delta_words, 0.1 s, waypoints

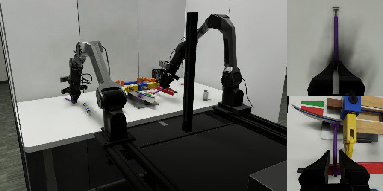R 106 356 1350, -48 87 -14, -52 -15 84, 16. L -388 434 1326, -18 96 20, 73 0 68, 6. Camera 453, 0 29 96, 100 1 0

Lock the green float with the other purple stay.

R right 0 ccw 1 close 1 L down 4 tipaway 0 close 6
